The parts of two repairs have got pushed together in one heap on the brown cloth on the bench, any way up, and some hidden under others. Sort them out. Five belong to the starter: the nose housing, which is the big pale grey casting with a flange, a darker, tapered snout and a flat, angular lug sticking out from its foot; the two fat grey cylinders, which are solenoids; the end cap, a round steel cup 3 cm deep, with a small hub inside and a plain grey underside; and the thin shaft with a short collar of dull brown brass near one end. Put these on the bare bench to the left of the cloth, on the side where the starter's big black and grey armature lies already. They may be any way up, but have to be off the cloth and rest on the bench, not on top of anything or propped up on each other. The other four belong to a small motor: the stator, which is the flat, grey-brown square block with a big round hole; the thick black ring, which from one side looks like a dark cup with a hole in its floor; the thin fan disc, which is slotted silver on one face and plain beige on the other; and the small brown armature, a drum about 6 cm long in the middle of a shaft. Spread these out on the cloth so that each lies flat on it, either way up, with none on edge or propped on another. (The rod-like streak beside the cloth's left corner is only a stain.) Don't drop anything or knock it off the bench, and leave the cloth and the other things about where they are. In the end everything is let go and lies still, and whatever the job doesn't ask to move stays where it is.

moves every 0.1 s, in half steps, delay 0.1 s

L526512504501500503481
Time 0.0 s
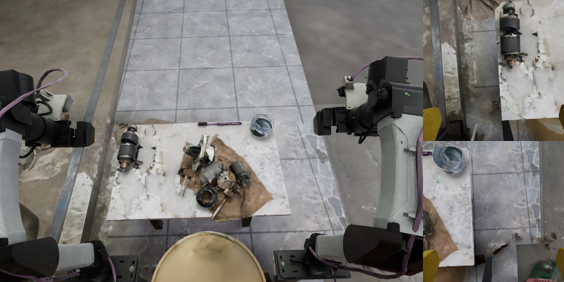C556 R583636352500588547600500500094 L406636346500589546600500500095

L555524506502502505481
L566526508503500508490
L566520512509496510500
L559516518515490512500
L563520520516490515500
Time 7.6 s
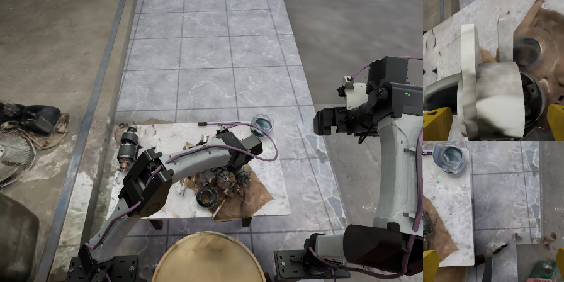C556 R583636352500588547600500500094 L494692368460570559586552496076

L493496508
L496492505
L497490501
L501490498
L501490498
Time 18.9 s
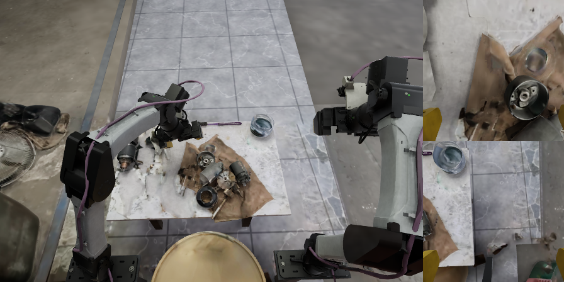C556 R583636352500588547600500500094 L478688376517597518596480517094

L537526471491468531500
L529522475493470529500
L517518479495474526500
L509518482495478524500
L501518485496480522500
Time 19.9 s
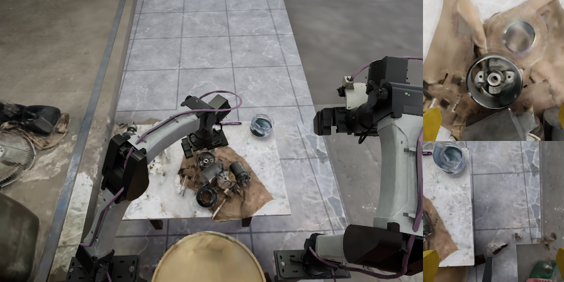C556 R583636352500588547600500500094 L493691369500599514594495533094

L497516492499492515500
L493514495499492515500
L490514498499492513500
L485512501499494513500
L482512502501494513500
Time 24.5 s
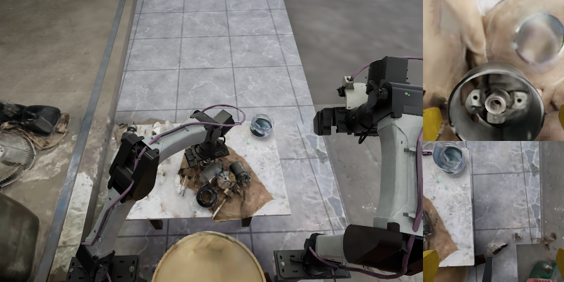C556 R583636352500588547600500500094 L493707369494599515593500536094

L496516499
L498508499
hold
hold
hold
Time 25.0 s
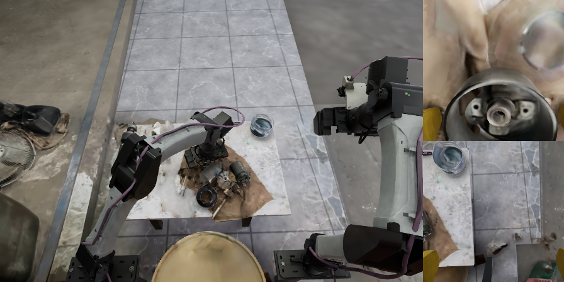C556 R583636352500588547600500500094 L492709369494599513593501537094

L501500498499500502460
L501500498499500502460
L500500500499500502460
L502498501500500500460
L502498501502500501460
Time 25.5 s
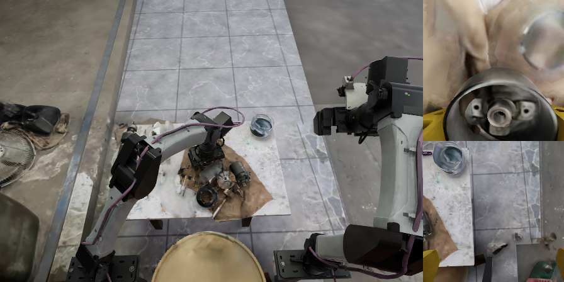C556 R583636352500588547600500500094 L492709369494599513593501537067

L502498501502500501460
L502482501
L502468501
L502440501
L501416503
L500406500
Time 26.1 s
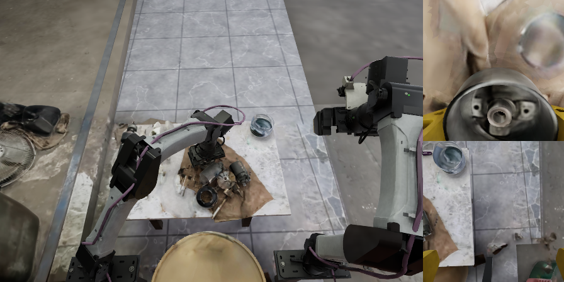C556 R583636352500588547600500500094 L493704370494599513593501537067

L497406497
L493432491
L491454490
L490476488
L493482491
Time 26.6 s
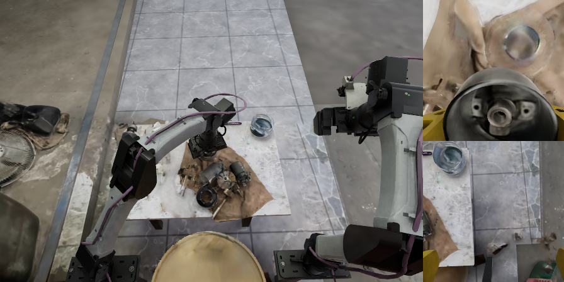C556 R583636352500588547600500500094 L493695370494599513593501537067

L496482494
L498482499
L499482502
L499482502
L501482503
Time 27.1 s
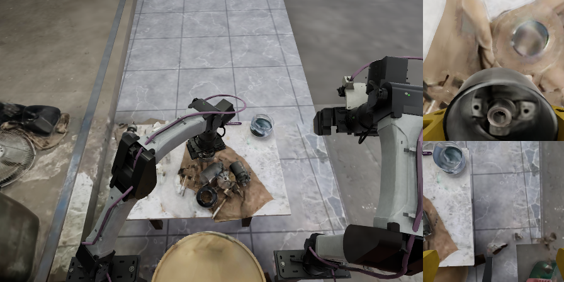C556 R583636352500588547600500500094 L492695369493599512593503536067

L500484504
L500484504
L500484504
L501490503
L502496501
hold
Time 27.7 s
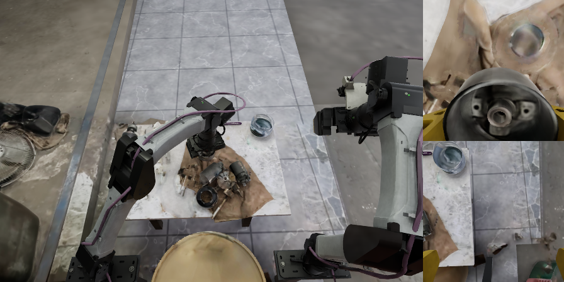C556 R583636352500588547600500500094 L492692370493599514593501537067

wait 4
L472504496498498499490
L442506491499496497490
L424508486499494497490
L416502496500492494490
L421504504504494491490
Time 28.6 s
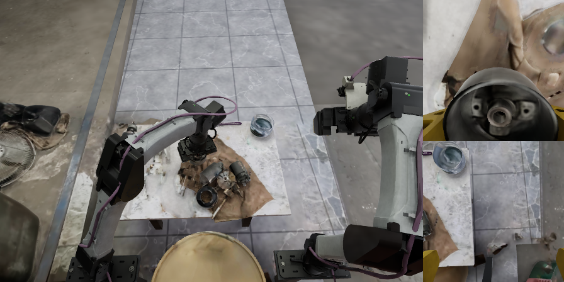C556 R583636352500588547600500500094 L481693366491599511592504540067

L423510501502494490490
L448512497501498492490
L449512498499498491490
L446514497499498491490
L427516489497496490490
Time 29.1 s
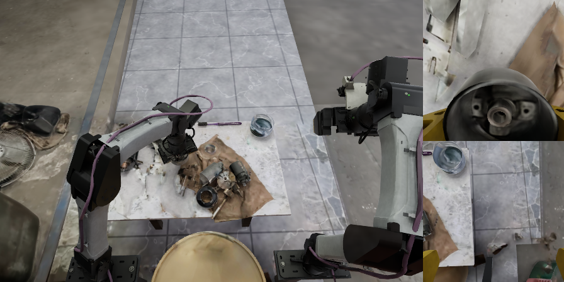C556 R583636352500588547600500500094 L466693365493599513590501544067

L441512493497496492490
L443510493499498491490
L443514493499498491490
L429520484497498490490
L442516491497498492490
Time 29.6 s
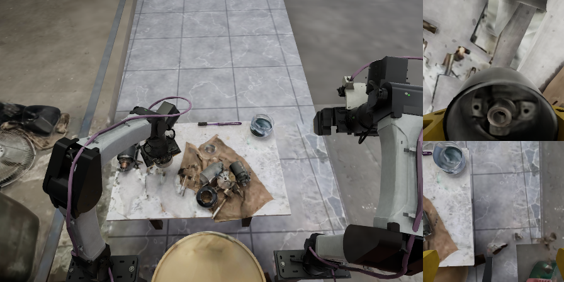C556 R583636352500588547600500500094 L451694363494599511587500550067

L447526493498500493490
L455536494499502491490
L450544490497500492490
L452540492497498492490
L474526501501502492490
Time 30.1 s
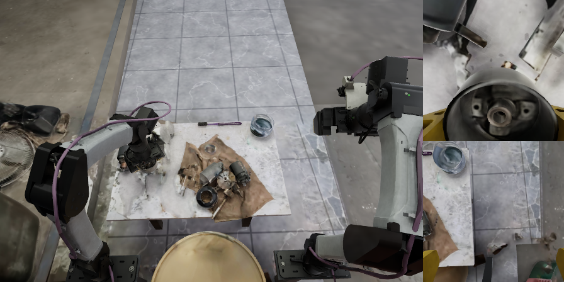C556 R583636352500588547600500500094 L438699360494599509584500554067

L495528502501504492490
L507530503501506492490
L508536501500504494490
L505540498498502495490
L506540496496502494490
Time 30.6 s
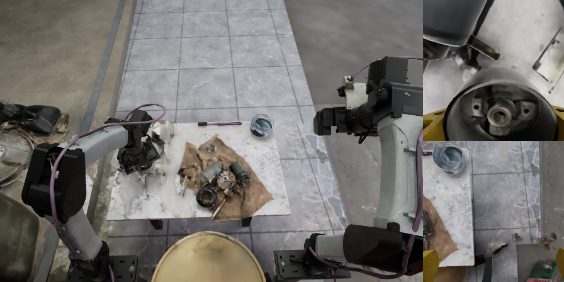C556 R583636352500588547600500500094 L436702361496599512585497553067

L505540498496502494490
L504544495495502496490
L503546493493502495490
L503544493493502497490
L503540493491502496490
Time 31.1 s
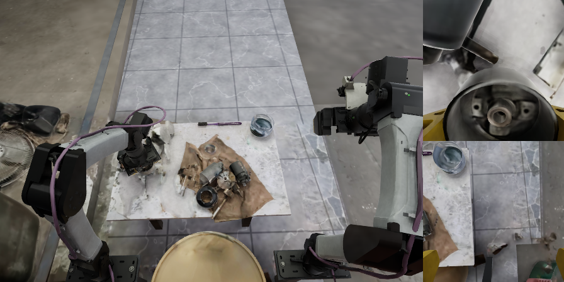C556 R583636352500588547600500500094 L437704362496599514585496553067

L503536493491502496490
L504534491491502496490
L502532490493502497490
L502532490493502497490
L502528490493502497490
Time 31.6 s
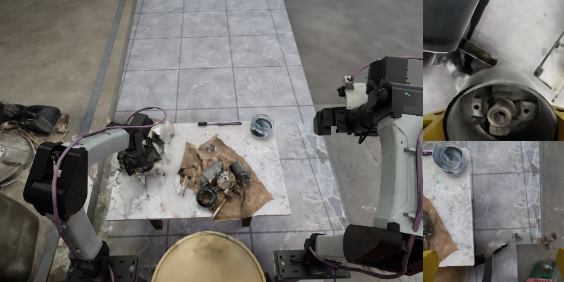C556 R583636352500588547600500500094 L437706361497599513585496552067

L502516494494500498490
L500504500
hold
hold
hold
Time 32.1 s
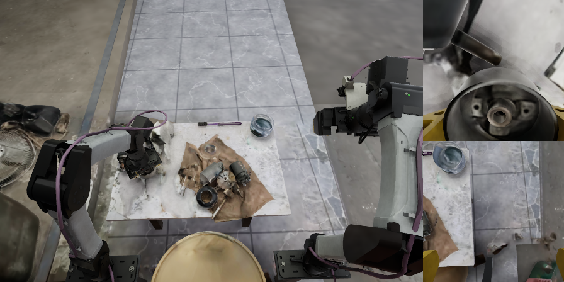C556 R583636352500588547600500500094 L437709360498599510585497552067

hold
hold
L500498500500500500522
L500498500500500500522
L500498500500500500520
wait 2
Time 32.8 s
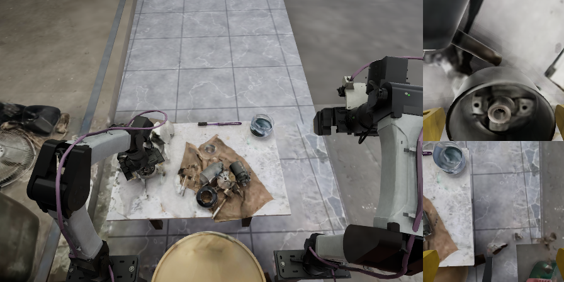C556 R583636352500588547600500500094 L437709360498599510585497552088

hold
L501470496
L502440494
L518416492498512499500
L535402487498524499500
L555422480494538498500
L571448469489548500500
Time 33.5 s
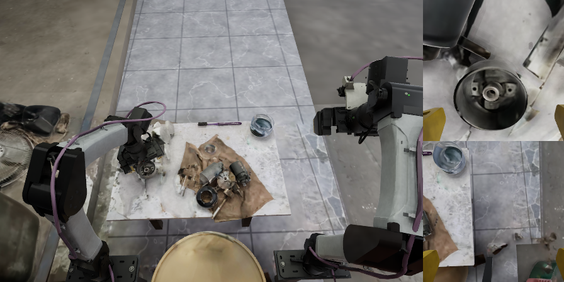C556 R583636352500588547600500500094 L440696362499599512589495546088

L575472464485552501500
L574482468485554501500
L569492475485554501492
L567498476483554500492
L567498476485554499495
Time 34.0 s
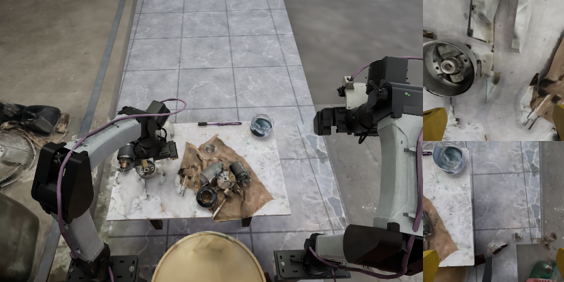C556 R583636352500588547600500500094 L455691359503600506599496515080

L569496477486556497500
L569496477487556495500
L569496477487556495500
L569498477489556496500
L569498475489556496500
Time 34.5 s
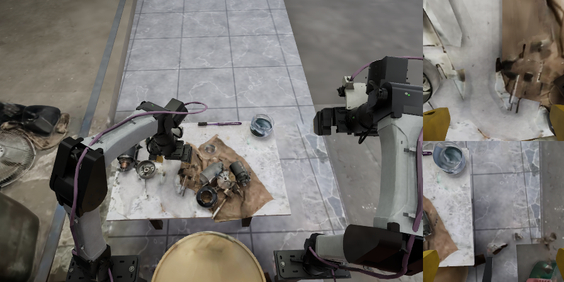C556 R583636352500588547600500500094 L468690358507600500598494482080

L571498476489556494500
L571496476489556494500
L571496476489554494500
L566498474489550494500
L555500474489542496500
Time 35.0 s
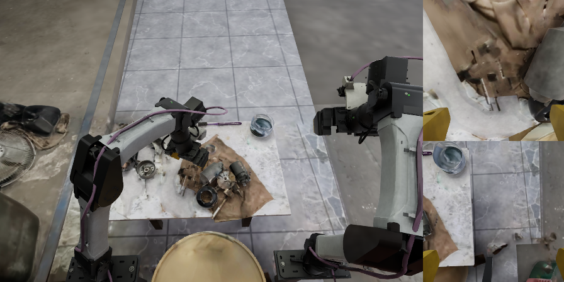C556 R583636352500588547600500500094 L482688357510599496587489452080

L543502476491534496500
L536502477491526496500
L533504480493522497500
L530504482492518499500
L529504481492516499500
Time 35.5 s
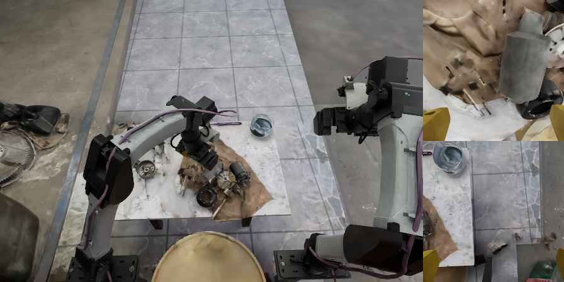C556 R583636352500588547600500500094 L488687356512599492578486439080

L527506480492516499500
L525504479492514499500
L526504482494514500500
L521506484494512500500
L515508484494508500500
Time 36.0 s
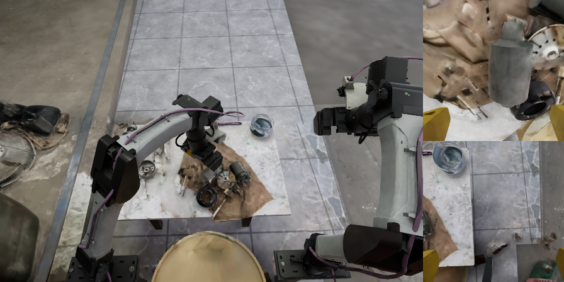C556 R583636352500588547600500500094 L492686355512599491574485434080

L508508484494506500500
L508508486494504500500
L508508486494504500500
L508508486494504500500
L507508488
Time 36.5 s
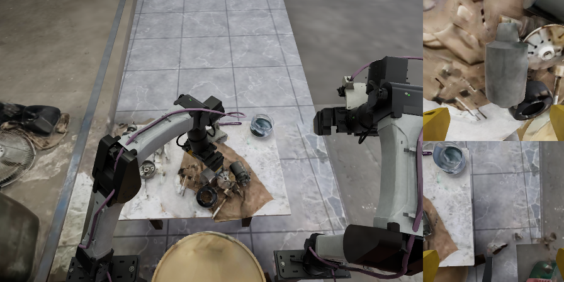C556 R583636352500588547600500500094 L492687354512599490572484433080

L506508489
L502504494
hold
hold
hold
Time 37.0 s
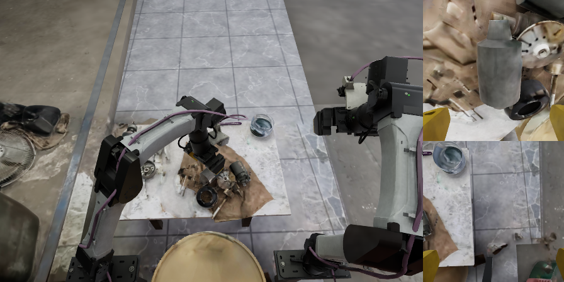C556 R583636352500588547600500500094 L493687353512598488571483432080

L502524494
L505544491
L507558488
L513550494
L516538504506498496500
L516530508508496495500
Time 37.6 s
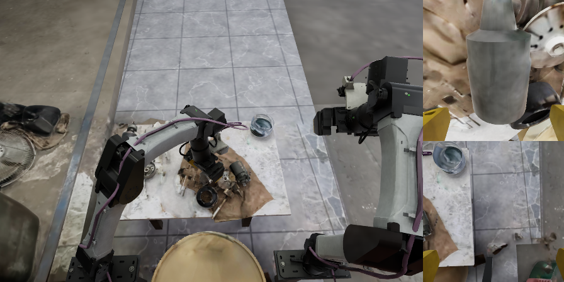C556 R583636352500588547600500500094 L493696350509598484571482431080

L514528508506496496500
L511526504505496498500
L509522504505496498500
L507526503
L506526502
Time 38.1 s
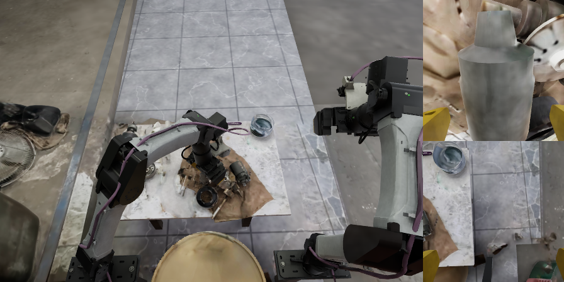C556 R583636352500588547600500500094 L494700350511598486570483431080

L505522504
L505518504
L503516503
L501512503
L500510500
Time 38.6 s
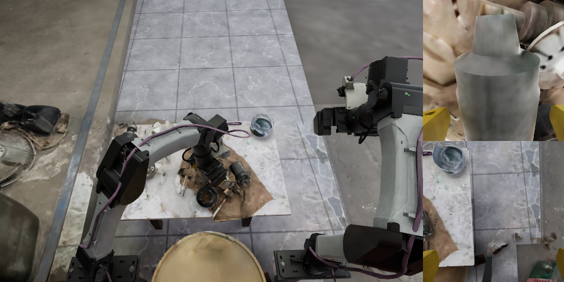C556 R583636352500588547600500500094 L495702350512598487570483431080

L500510500
L500510500
L501506503
L501504503
hold
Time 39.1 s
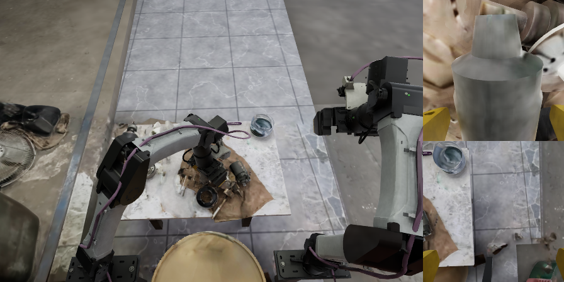C556 R583636352500588547600500500094 L495703350512598487571483432080

hold
hold
hold
hold
L498502499499500502460
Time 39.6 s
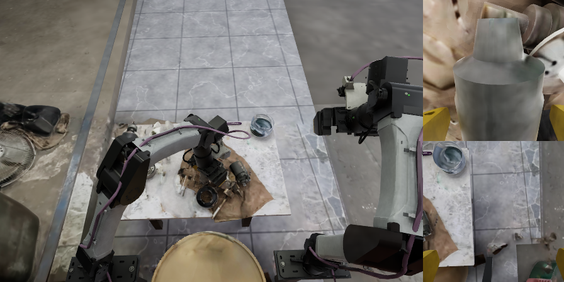C556 R583636352500588547600500500094 L495703350512599488572483432080

L498500499499500502460
L498500499498500499460
L500500500498500499460
L500500500500500500460
L500498500500500500460
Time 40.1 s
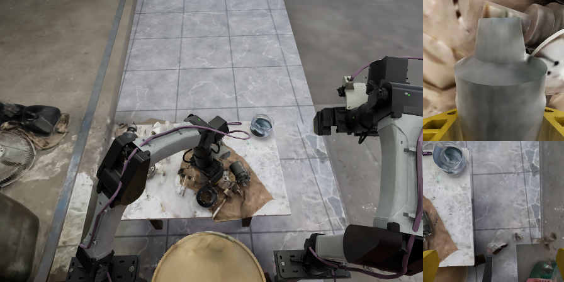C556 R583636352500588547600500500094 L495703350511599488572483432050

L500484500
L500468500
L501440503
L501414503
L503394503
L507384505505500493490
L506406502505500493490
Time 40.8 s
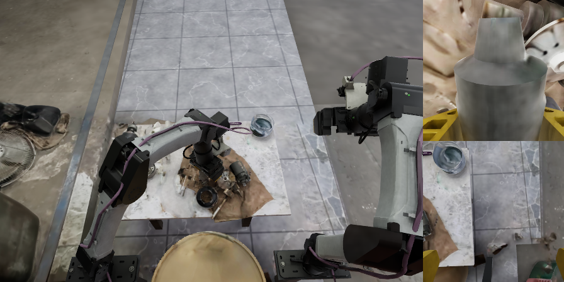C556 R583636352500588547600500500094 L495696351509599486572484433050

L501430498502500494490
L500450496502500494490
L501454498503500493490
L506456502505500491490
L509456505506500489490
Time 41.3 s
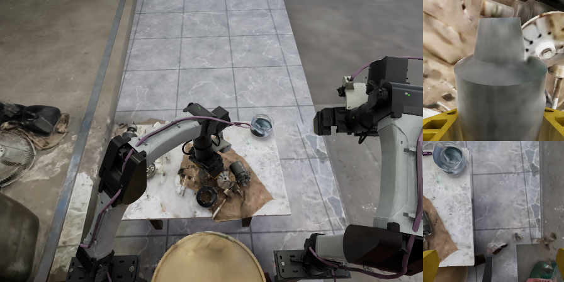C556 R583636352500588547600500500094 L494693350507599485572484433050

L509456505506500489490
L509460505506500489490
L507466503505500491490
L504472500505500493490
L504480500502500494490
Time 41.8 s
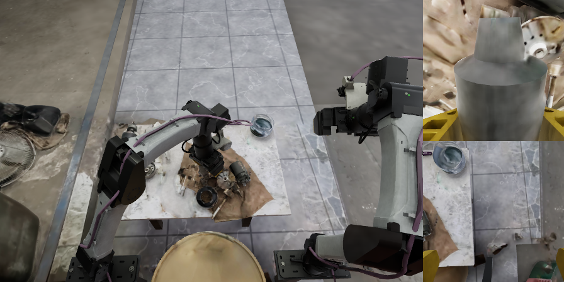C556 R583636352500588547600500500094 L495689350510599487572484433050

L504490501
hold
L502504501
L502504501
L502504501
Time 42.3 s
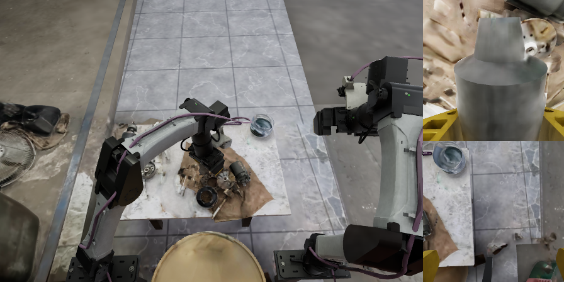C556 R583636352500588547600500500094 L495687350512599487572483432050

L473510492500496500490
L444514483502492501490
L436514478499492502490
L425512484502488501490
L426514491505486498490
L421522487505486498490
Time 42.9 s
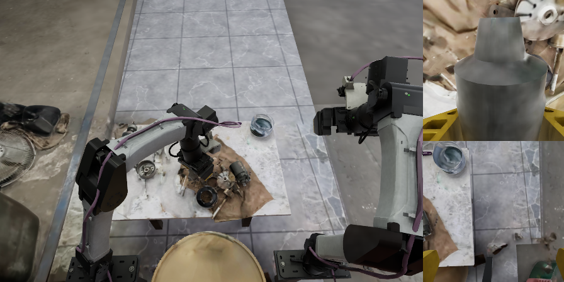C556 R583636352500588547600500500094 L484688345512598488575483436050

L419524482503484499490
L418524484502484501490
L424526486504484500490
L420526485504484500490
L417528481503484499490
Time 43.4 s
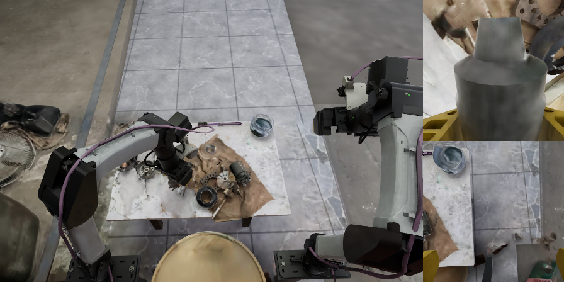C556 R583636352500588547600500500094 L467689340514598489582483446050

L419528482502486501490
L420532480502486501490
L420536478502488501490
L420538478500490500490
L428548481499490502490
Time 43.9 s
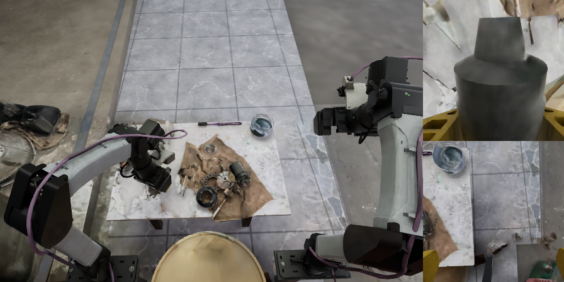C556 R583636352500588547600500500094 L451692335516598493588483456050

L442556484499492502490
L454560485
L460556487499498502490
L472540494
L483538500
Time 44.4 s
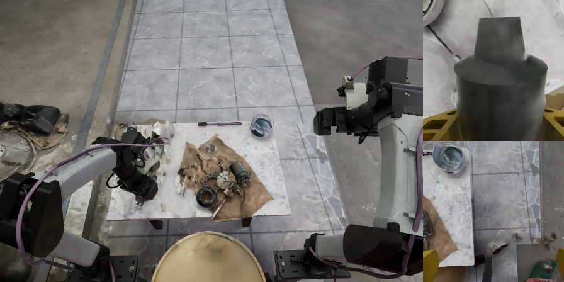C556 R583636352500588547600500500094 L442699332516598493590483461050

L492540499
L493544497
L492546493
L492546493
L492548493495500502490
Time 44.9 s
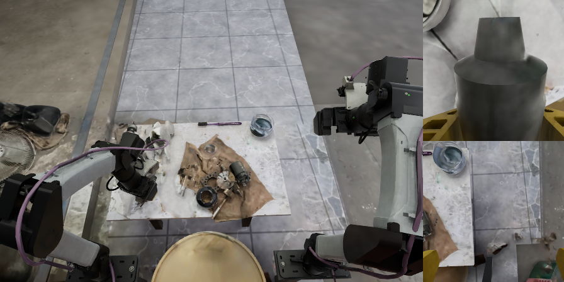C556 R583636352500588547600500500094 L442701333517598496590483460050

L491550490492500503490
L490548488490500503490
L490542488490500503490
L492536488492500503490
L492532488492500503490
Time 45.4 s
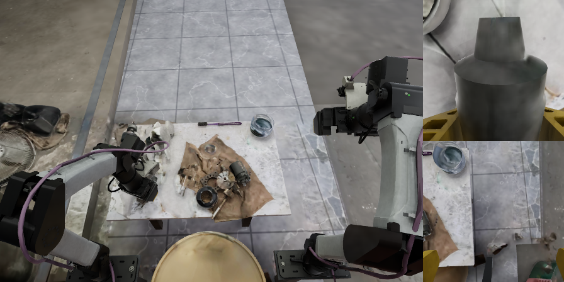C556 R583636352500588547600500500094 L442704334517598497590483460050

L492532486490500503490
L491532484490500503490
L490528486490500503490
L493518489495500502490
L499506497
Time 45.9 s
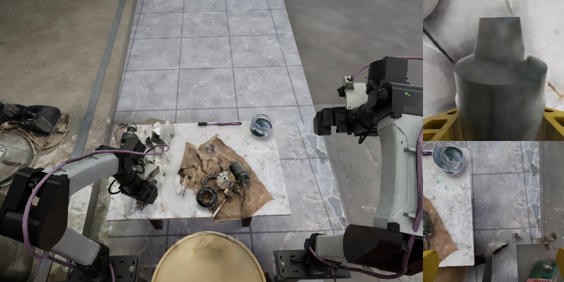C556 R583636352500588547600500500094 L440708332516598493590482461050

hold
hold
L499500502500500500522
L499500502500500500522
L499500502500500500520
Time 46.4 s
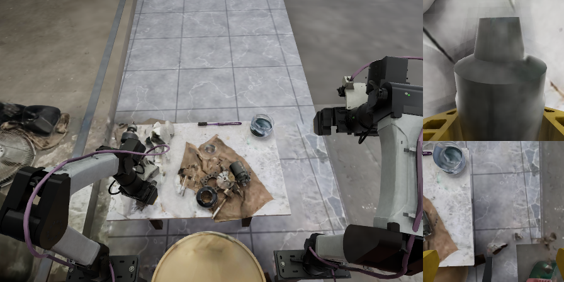C556 R583636352500588547600500500094 L441708332517598494590482461070

hold
L497500497
L497500497
L493472497
L487444499
L489408502499496502500
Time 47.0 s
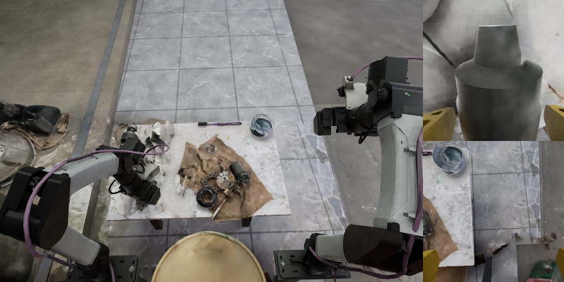C556 R583636352500588547600500500094 L441705333517598494590482461071

L492386499501492503500
L522410487499480504500
L549446473495468507500
L551482466491468507500
L560496471495458509500
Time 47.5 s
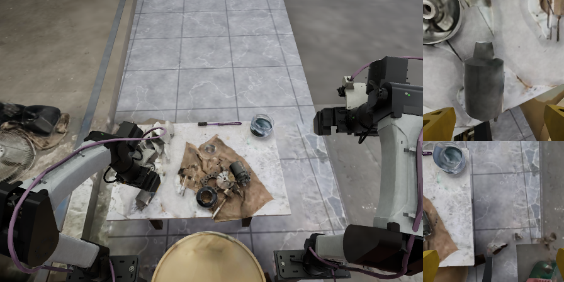C556 R583636352500588547600500500094 L447690334518598499593483466071

L565496486502446507500
L546496496504454506500
L555496502507452503524
L558498509511446504524
L574498509514440503512
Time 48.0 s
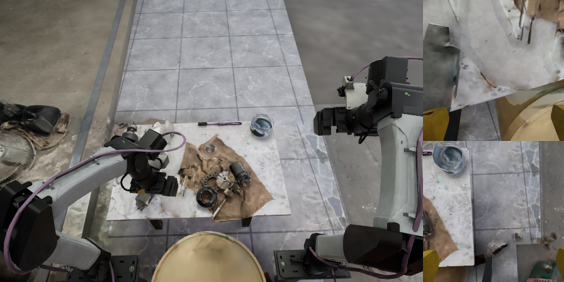C556 R583636352500588547600500500094 L458690330515599501598485489094

L586500509515438501500
L583504512513434501500
L582504514513432499500
L580504513515434499500
L574502513516440497500
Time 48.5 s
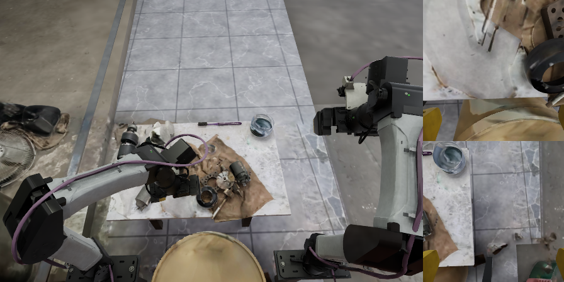C556 R583636352500588547600500500094 L476690328513599510597485518094

L563502515514448497500
L537502516511460498500
L529502515511466500500
L525502512510472502500
L531502509510478502500
